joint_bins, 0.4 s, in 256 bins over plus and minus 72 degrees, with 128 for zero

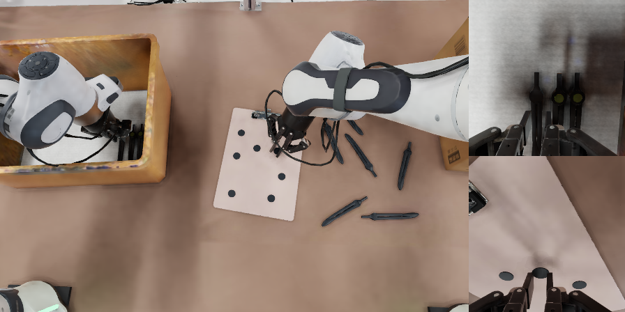R joints 30 40 7 -102 33 130 50, 439 -83 30, -38 33 -86, -63 -78 -2, 20. L joints -2 17 -16 -140 13 155 -32, 462 367 48, 1 -1 -100, 6 -100 1, 21. Camera 134 -24 853, 33 7 -94, 4 -100 -6

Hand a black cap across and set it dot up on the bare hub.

114 108 137 119 156 121 110 0 130 100 127 131 102 101 153 162
